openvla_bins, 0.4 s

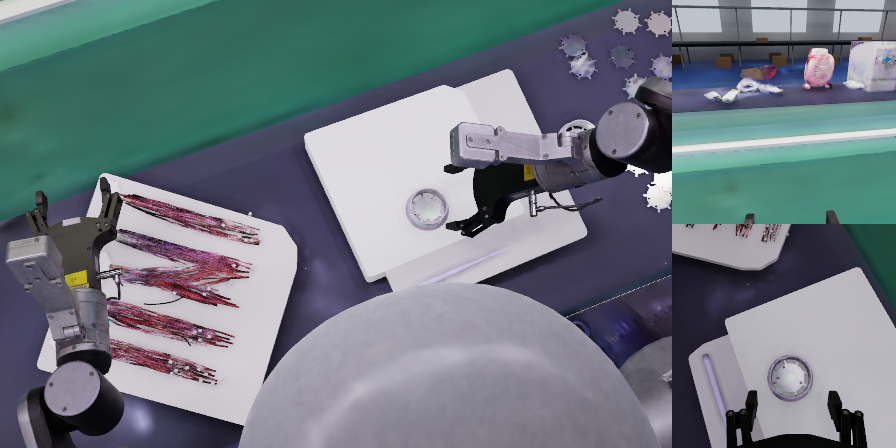R 153 -35 1000, -63 20 75, 0 -97 25, 68. L -315 -32 952, -21 -85 48, 98 -22 4, 69. Camera 1065, 0 -25 -97

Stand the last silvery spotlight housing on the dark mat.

108 134 151 130 128 127 255 128 128 128 128 128 128 255
